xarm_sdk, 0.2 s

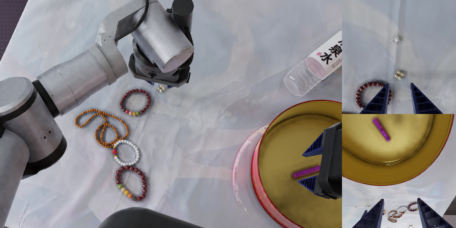R 354 -189 193, -2 26 -97, -100 -8 0, 48. L 480 125 41, 10 1 -99, 9 -100 0, 32. Camera 104 -22 1092, 29 9 -95, 31 -95 0
right.set_servo_cartesian([353.6, -189.3, 192.8, 180.0, 15.2, -85.4])
right.set_gripper_position(392)
left.set_servo_cartesian([480.3, 124.7, 40.7, -179.8, -6.1, 5.1])
left.set_gripper_position(263)

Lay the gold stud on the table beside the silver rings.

right.set_servo_cartesian([353.6, -189.4, 192.8, 180.0, 15.2, -85.4])
right.set_gripper_position(398)
left.set_servo_cartesian([478.8, 124.2, 39.1, -179.9, -5.8, 5.2])
left.set_gripper_position(270)
